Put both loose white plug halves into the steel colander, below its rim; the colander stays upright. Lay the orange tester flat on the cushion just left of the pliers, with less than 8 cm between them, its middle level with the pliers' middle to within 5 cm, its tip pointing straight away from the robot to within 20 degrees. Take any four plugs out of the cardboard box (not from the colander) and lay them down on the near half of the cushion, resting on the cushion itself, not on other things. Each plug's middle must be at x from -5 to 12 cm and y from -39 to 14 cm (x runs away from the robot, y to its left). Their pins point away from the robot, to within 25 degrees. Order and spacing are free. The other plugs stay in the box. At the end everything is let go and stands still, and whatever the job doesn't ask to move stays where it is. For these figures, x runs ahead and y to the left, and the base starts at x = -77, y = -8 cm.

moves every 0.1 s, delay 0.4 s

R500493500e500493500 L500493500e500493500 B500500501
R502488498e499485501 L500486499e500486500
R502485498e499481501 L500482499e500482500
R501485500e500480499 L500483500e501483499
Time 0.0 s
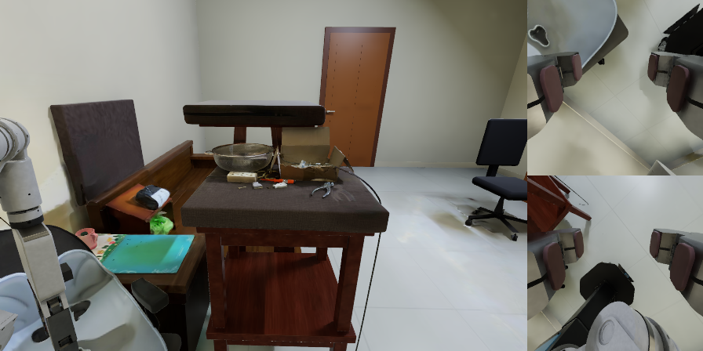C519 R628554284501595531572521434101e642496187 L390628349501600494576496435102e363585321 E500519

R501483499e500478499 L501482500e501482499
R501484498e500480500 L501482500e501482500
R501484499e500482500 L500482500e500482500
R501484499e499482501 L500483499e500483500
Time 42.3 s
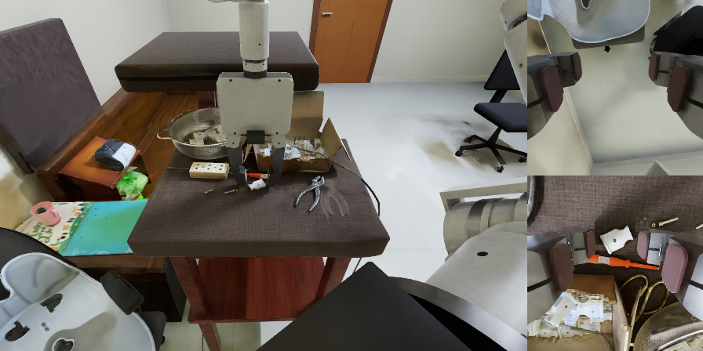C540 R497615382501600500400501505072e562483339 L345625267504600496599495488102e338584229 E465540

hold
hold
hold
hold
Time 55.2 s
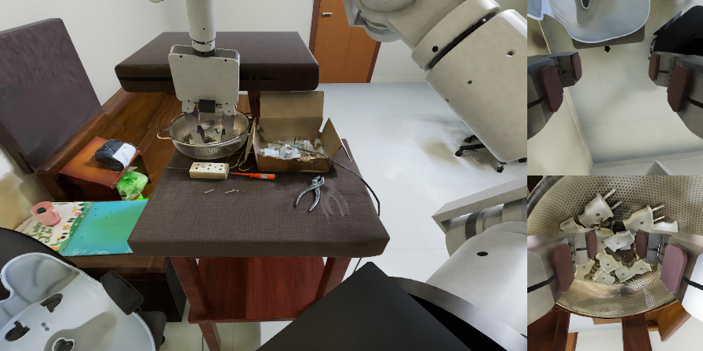C540 R461605421490596526401490501066e536498343 L345625267504600496599495488102e338584229 E465540

hold
hold
hold
hold
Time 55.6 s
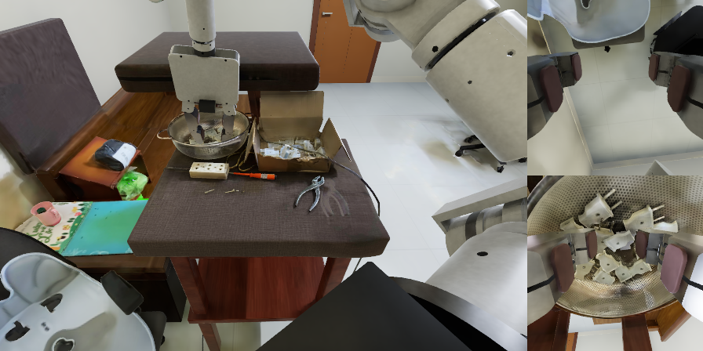C540 R461605421490596526401490501069e536498343 L345625267504600496599495488102e338584229 E465540

hold
hold
hold
hold
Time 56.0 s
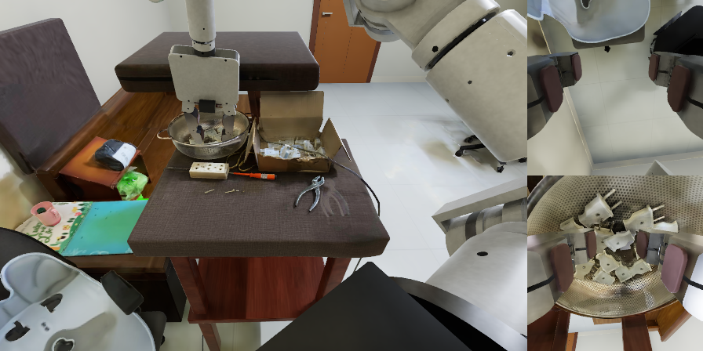C540 R461605421490596526401490501069e536498343 L345625267504600496599495488102e338584229 E465540

hold
hold
hold
hold
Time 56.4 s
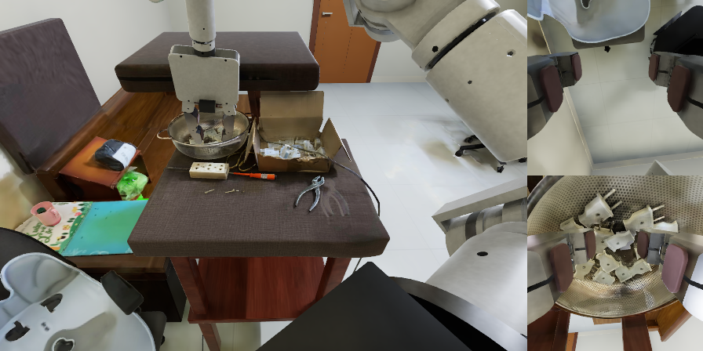C540 R461605421490596526401490501067e536498343 L345625267504600496599495488102e338584229 E465540

hold
hold
hold
hold
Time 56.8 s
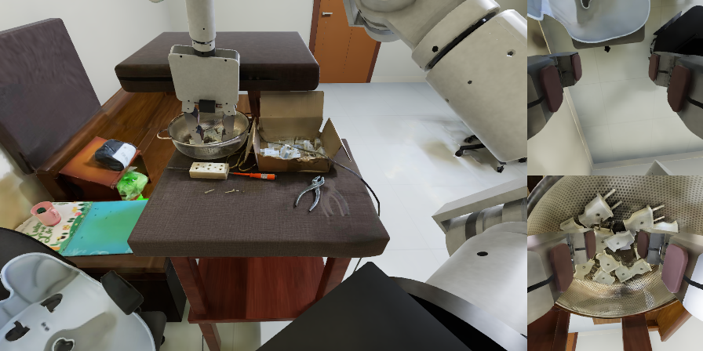C540 R461605421490596526401490501065e536498343 L345625267504600496599495488102e338584229 E465540

hold
hold
hold
hold
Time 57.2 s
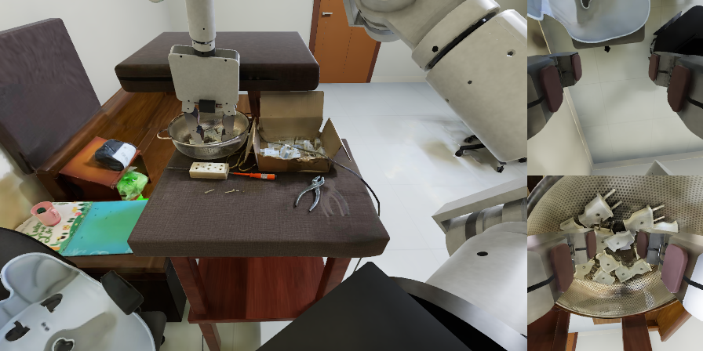C540 R461605421490596526401490501066e536498343 L345625267504600496599495488102e338584229 E465540

hold
hold
hold
hold
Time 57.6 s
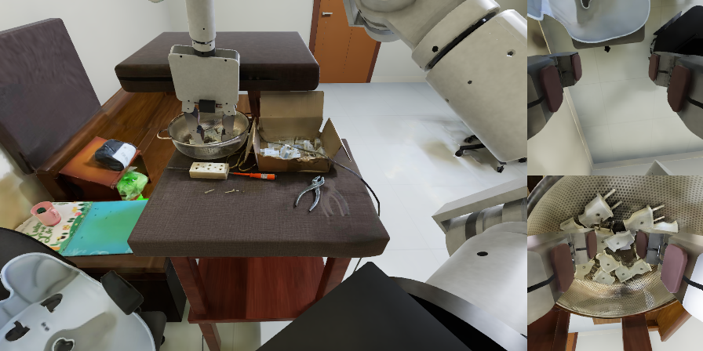C540 R461605421490596526401490501065e536498343 L345625267504600496599495488102e338584229 E465540

hold
hold
hold
hold
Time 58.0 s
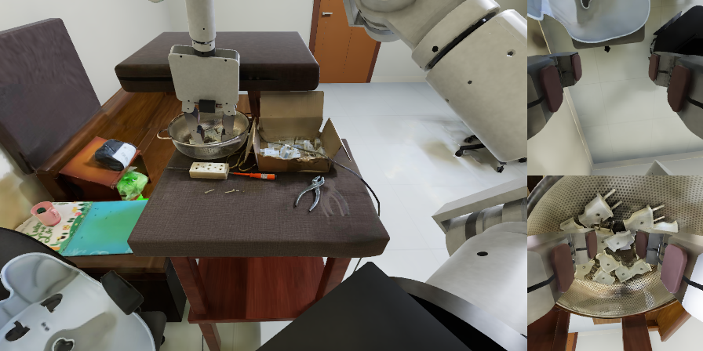C540 R461605421490596526401490501066e536498343 L345625267504600496599495488102e338584229 E465540

hold
hold
hold
hold
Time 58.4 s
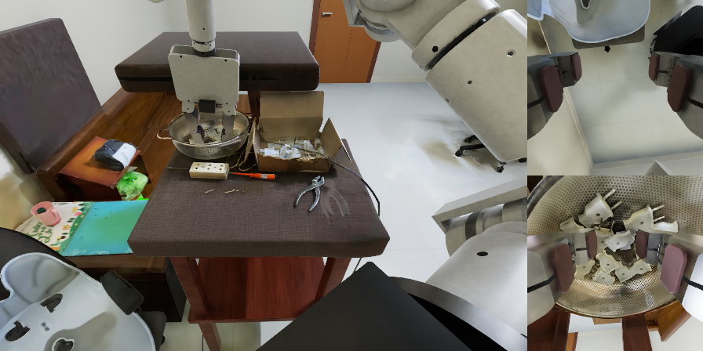C540 R461605421490596526401490501069e536498343 L345625267504600496599495488102e338584229 E465540

hold
hold
hold
hold
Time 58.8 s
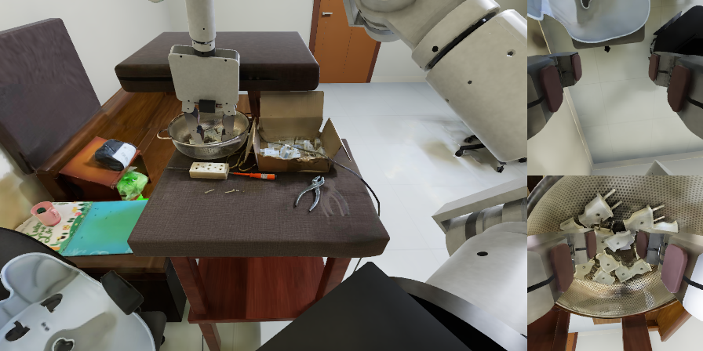C540 R461605421490596526401490501069e536498343 L345625267504600496599495488102e338584229 E465540

hold
R502486496
R505473491
R513467488501497499500
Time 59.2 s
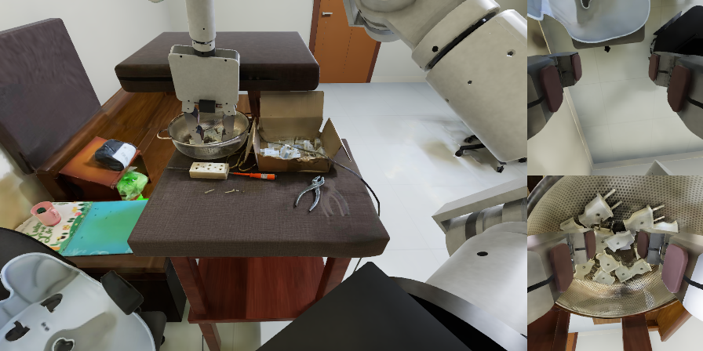C540 R461605421490596526401490501068e536498343 L345625267504600496599495488102e338584229 E465540

R520466485502493498500
R526475485504479492512
R530485486506466486514
R534493485506463484512
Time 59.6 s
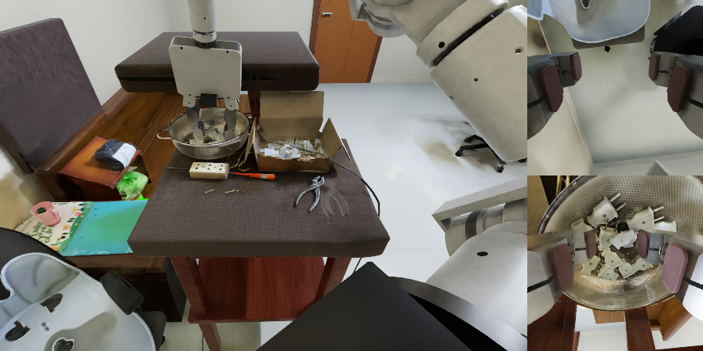C540 R465597418491596526400491499065e540494341 L345625267504600496599495488102e338584229 E465540

R538498485506463483510
R541502485505464482511e529481485
R542503485504464482509e528483484
R539505488504464482511
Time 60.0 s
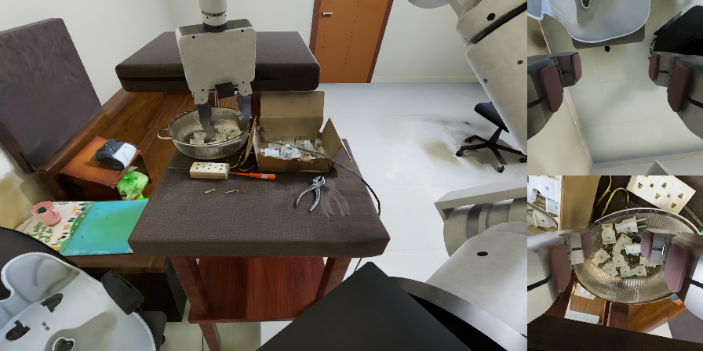C540 R477590411497595530411511456081e550485335 L345625267504600496599495488102e338584229 E465540

R536507490503465481508
R527516496501478487500
R518524503500490494500
R510521505500496498500
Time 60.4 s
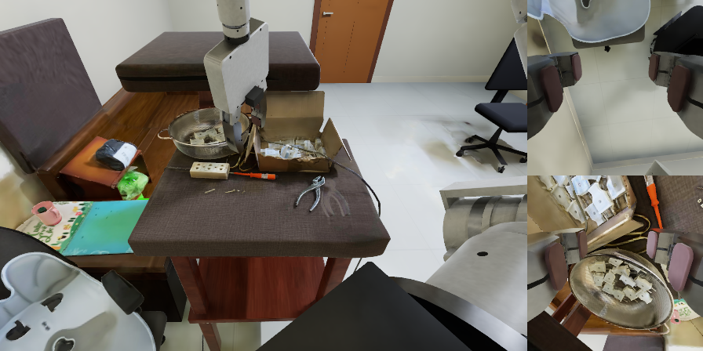C540 R494592404504593537455535418098e562479331 L345625268504600496599495488102e338584229 E465540

R505517506
R502509504
R501502501
hold
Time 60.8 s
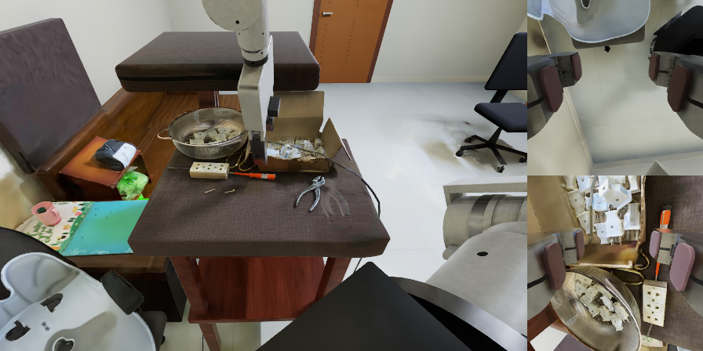C540 R502599403507592539480540411101e567478331 L345625267504600496599495488102e338584229 E465540

hold
R500508504
R501518508
R502517507
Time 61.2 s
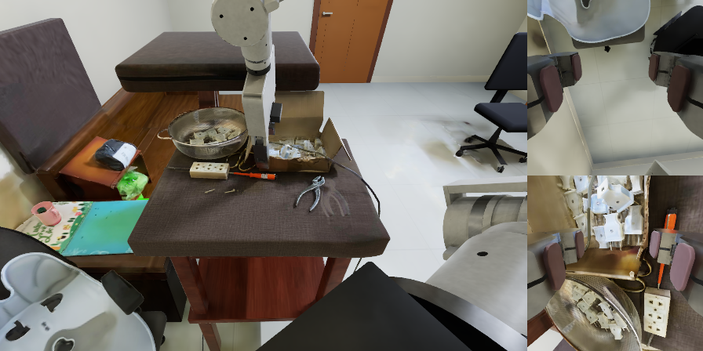C540 R503602405508592539480540411101e567478332 L345625267504600496599495488102e338584229 E465540

R502512505
R500506497
R499503490
R498501487
R498500485
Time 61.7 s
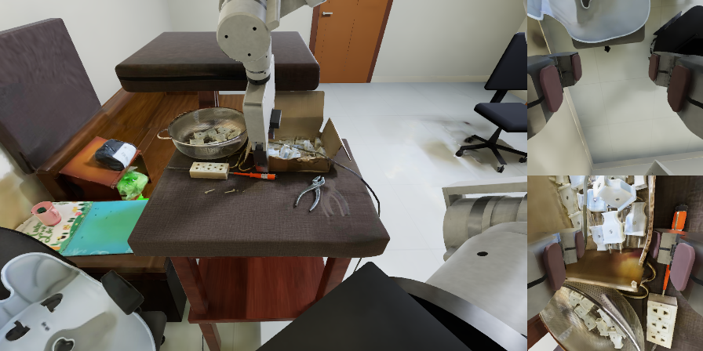C540 R503609408507592540480540411101e566479334 L345625267504600496599495488102e338584229 E465540

R497499485
R497499485
R498490490
R499481496
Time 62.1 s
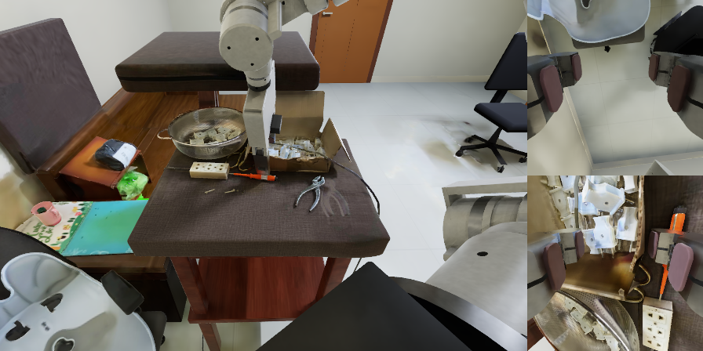C540 R503610403508592539479540411100e565479333 L345625267504600496599495488102e338584229 E465540

R499473489
R500468481
R499474484e506491481
R498481488e503493484
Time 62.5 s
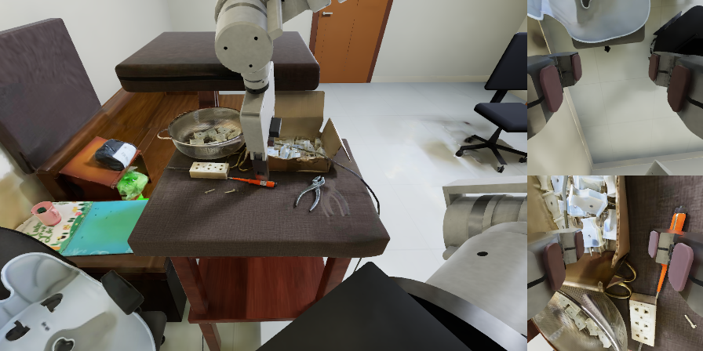C540 R502607399508592539479540411101e566477329 L345625267504600496599495488102e338584229 E465540

R499489495
R499497499
hold
hold
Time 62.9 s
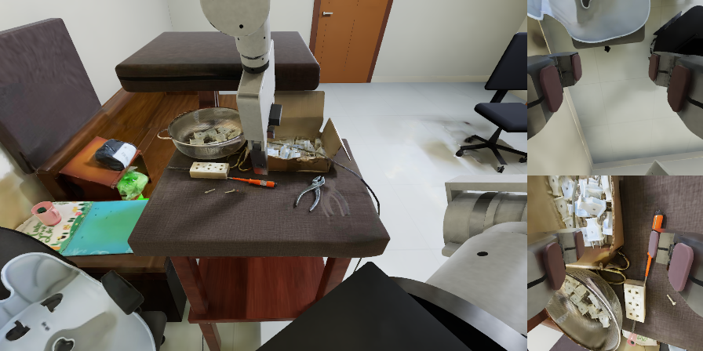C540 R502596391508592539479540411101e568475324 L345625267504600496599495488102e338584229 E465540

R500504489494500501487
R500509479489501502487
R501519479478503505460
R501526481468504507460
R501524490478504504494
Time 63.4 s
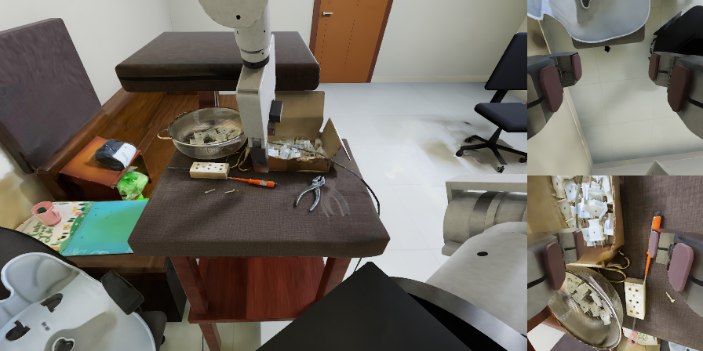C540 R501596389507593536479537409086e570476327 L345625267504600496599495488102e338584229 E465540

R500519496491503501500
R500509497497501501505
R501502500
hold
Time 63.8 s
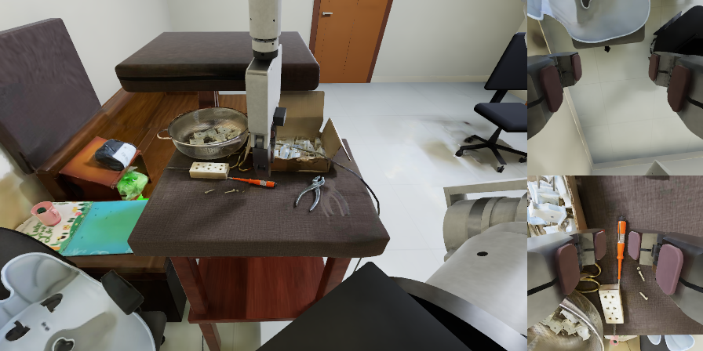C540 R502605383501600503473503404039e574482342 L345625268504600496599495488102e338584229 E465540

hold
hold
hold
hold
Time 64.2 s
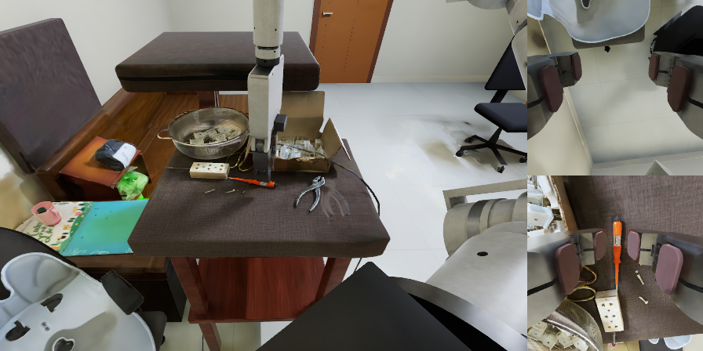C540 R502607381500600501472501404039e574485346 L345625267504600496599495488102e338584229 E465540

hold
hold
hold
hold
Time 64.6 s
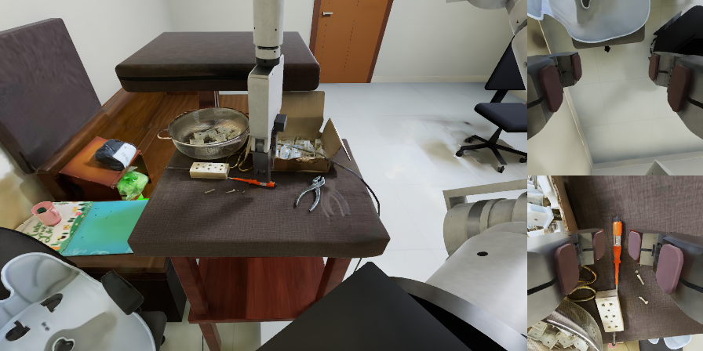C540 R502607381500600501473501404042e574485346 L345625267504600496599495488102e338584229 E465540

hold
hold
hold
R500500500500500500505
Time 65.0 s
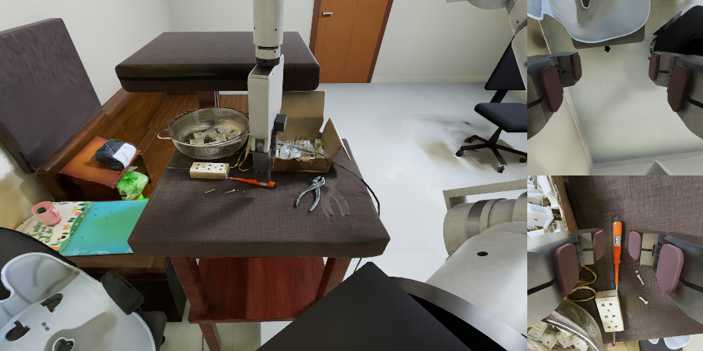C540 R502607381500600501473501404044e574485346 L345625267504600496599495488102e338584229 E465540

hold
hold
hold
hold
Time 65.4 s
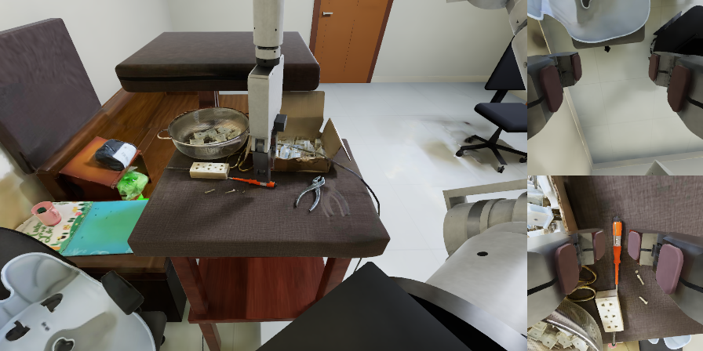C540 R502607381500600501473501404044e574485346 L345625267504600496599495488102e338584229 E465540

R500500500500500500505
hold
hold
hold
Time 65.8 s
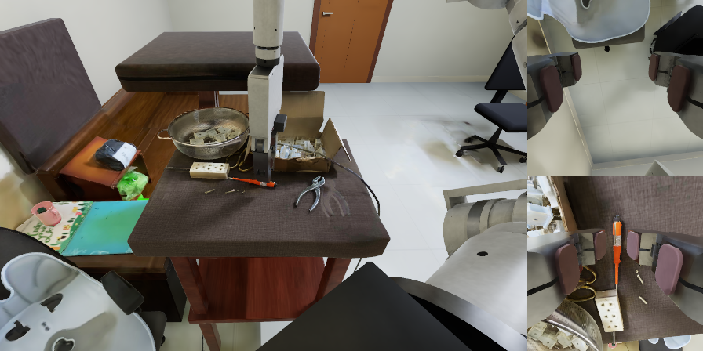C540 R502607381500600501473501404042e574485346 L345625267504600496599495488102e338584229 E465540

hold
R500499500500500500505
hold
hold
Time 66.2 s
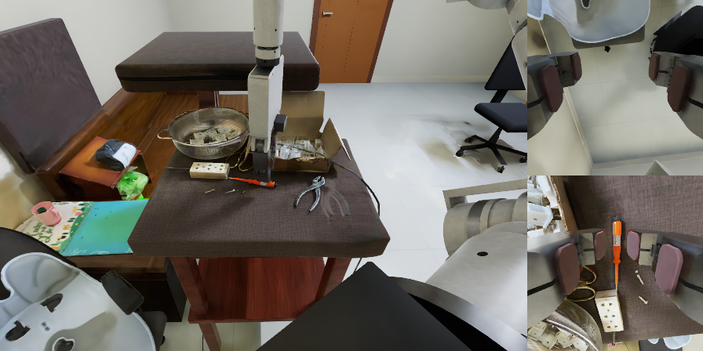C540 R502608381500600501473501404040e574485346 L345625267504600496599495488102e338584229 E465540

hold
hold
hold
hold
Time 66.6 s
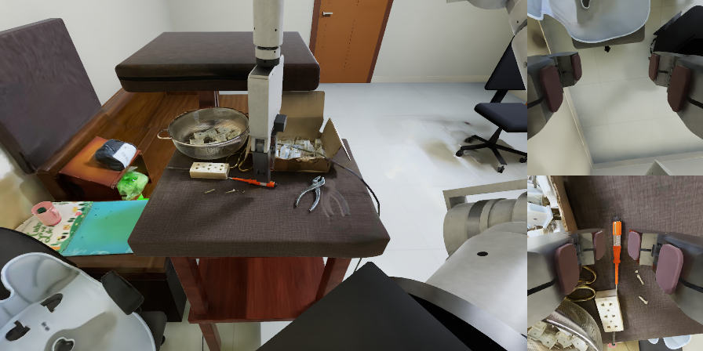C540 R502608381500600501473501404040e574485346 L345625267504600496599495488102e338584229 E465540

R498508499500499499500
R496517498
R498517498
R500513499499500500505
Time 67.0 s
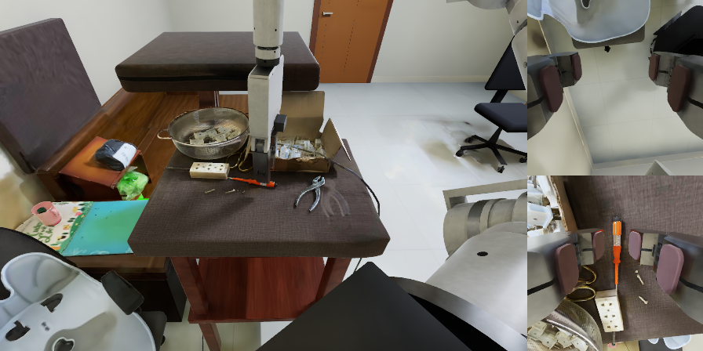C540 R502608381500600501473501404042e574485346 L345625267504600496599495488102e338584229 E465540

R501510499
R501507500
R500503500
hold
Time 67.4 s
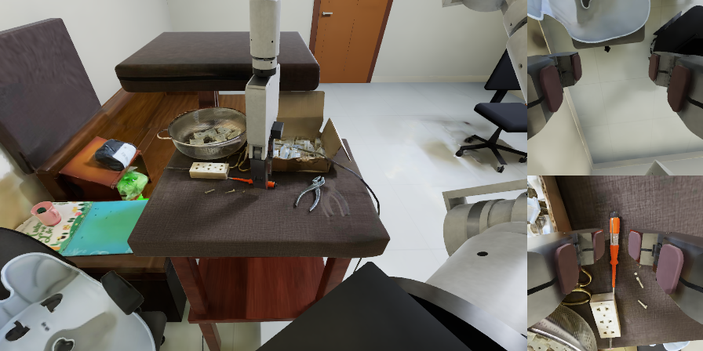C540 R500613381500600500474500403044e573486347 L345625267504600496599495488102e338584229 E465540

R500500500500500500505
hold
hold
hold
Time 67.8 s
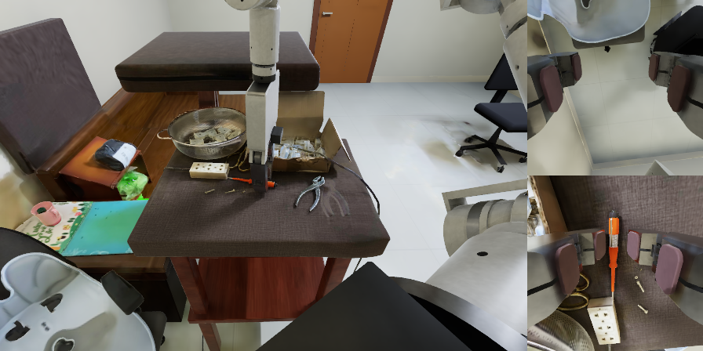C540 R500615380500600500475500403042e572486348 L345625267504600496599495488102e338584229 E465540

hold
R500500500500500500505
hold
hold
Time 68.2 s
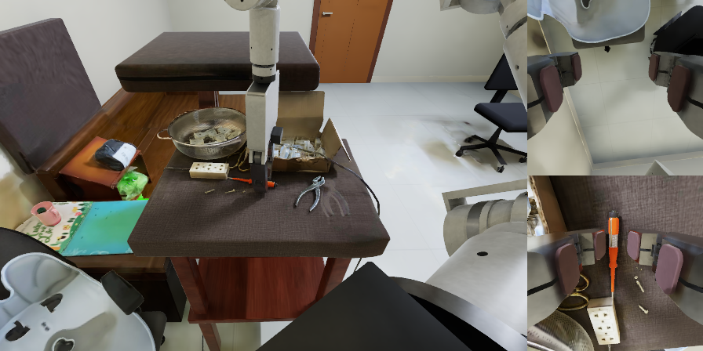C540 R500615380500600500475500403041e572486348 L345625267504600496599495488102e338584229 E465540

hold
hold
hold
hold
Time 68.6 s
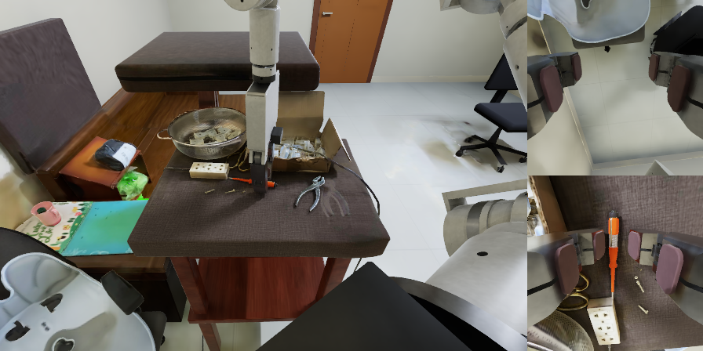C540 R500615380500600500475500403041e572486348 L345625267504600496599495488102e338584229 E465540

hold
hold
hold
hold
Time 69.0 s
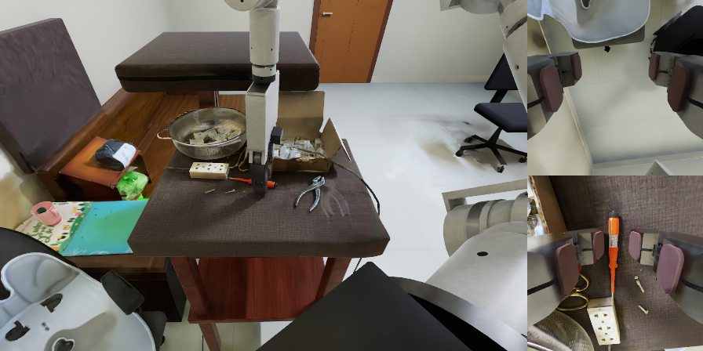C540 R500615380500600500475500403043e572486348 L345625267504600496599495488102e338584229 E465540

hold
hold
hold
hold
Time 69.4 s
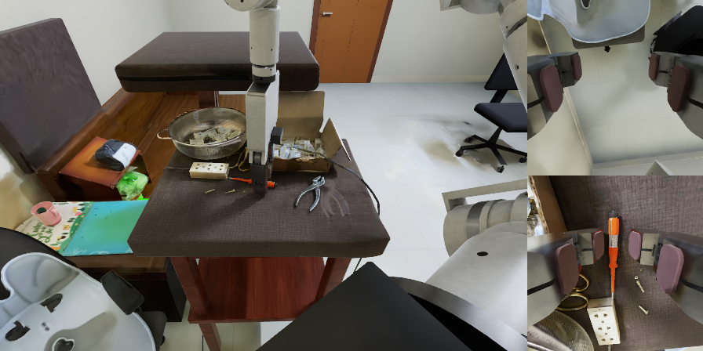C540 R500615380500600500475500403045e572486348 L345625267504600496599495488102e338584229 E465540

hold
hold
hold
hold
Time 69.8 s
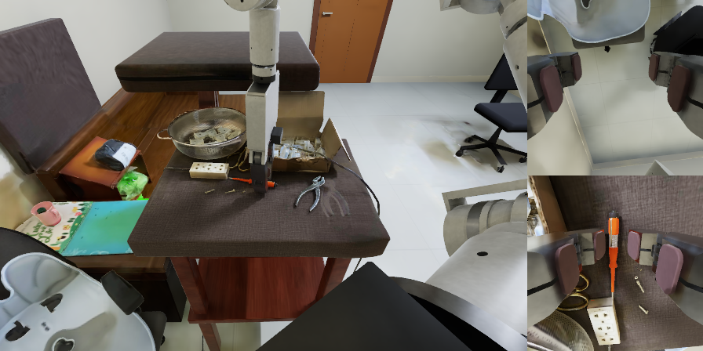C540 R500615380500600500475500403045e572486348 L345625267504600496599495488102e338584229 E465540

hold
hold
hold
hold
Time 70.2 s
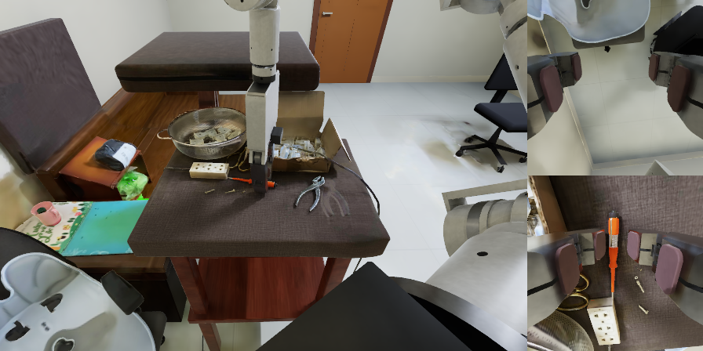C540 R500615380500600500475500403042e572486348 L345625267504600496599495488102e338584229 E465540

hold
R502502501
R503504502
R501503497500500500490
